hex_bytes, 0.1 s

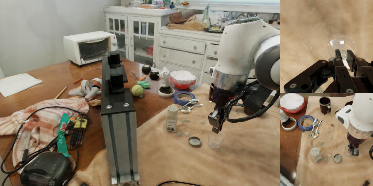R 261 402 441, 2 100 -1, -73 1 -68, 17. Camera 491, -1 51 86, 100 1 0

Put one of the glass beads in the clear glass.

800800800800800800FFF
